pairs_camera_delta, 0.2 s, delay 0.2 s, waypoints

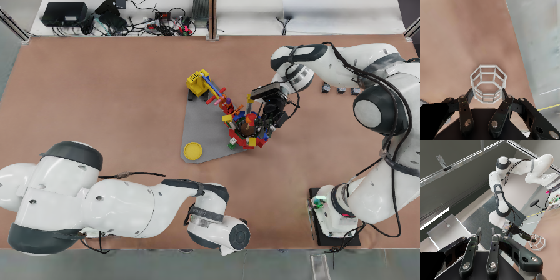R 196 -20 778, -38 75 -54, -69 16 70, 27. L -5 347 939, -23 22 95, -43 85 -30, 69. Camera 1058, 0 -34 -94

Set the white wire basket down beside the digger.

R: position x=+0 y=+0 z=+0 rotation rx=+0.1 ry=-0.3 rz=-0.1 grip=+1 | L: position x=+0 y=-17 z=-38 rotation rx=-0.2 ry=+0.2 rz=+0.1 grip=-41
